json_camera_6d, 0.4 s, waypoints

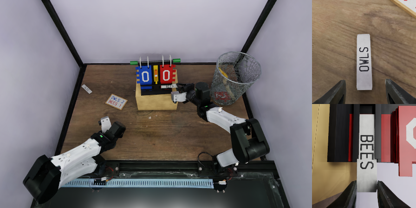R 123 -96 948, -55 -50 67, -4 -79 -62, 23. L -270 150 978, -28 -17 94, 92 -34 21, 44. Camera 959, -1 -52 -86
{"right": {"position": [0.123, -0.096, 0.948], "rotation": [-0.832, 0.368, -0.415, -0.040, -0.786, -0.617], "gripper": 0.023}, "left": {"position": [-0.270, 0.150, 0.978], "rotation": [-0.285, -0.924, -0.254, 0.915, -0.341, 0.213], "gripper": 0.044}}

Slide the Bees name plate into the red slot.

{"right": {"position": [0.109, -0.094, 0.946], "rotation": [-0.824, 0.373, -0.428, -0.034, -0.785, -0.619], "gripper": 0.000}, "left": {"position": [-0.270, 0.150, 0.978], "rotation": [-0.285, -0.924, -0.254, 0.915, -0.342, 0.215], "gripper": 0.044}}
